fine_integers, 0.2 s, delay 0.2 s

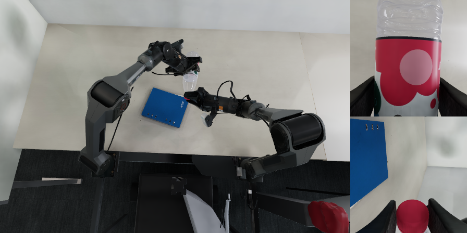R 266 -37 152, 32 88 -35, 14 32 94, 31. L 401 -48 134, 15 -55 -82, 2 -83 55, 59. Camera -41 15 878, 29 0 -96, 3 -100 1
26597,-3725,15173,4514,24022,16718,3129,40106,-4845,13359,25493,837,1812,5949

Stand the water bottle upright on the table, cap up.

26784,-3950,16581,4592,24013,16611,2262,40084,-4930,14900,25494,826,1796,5317
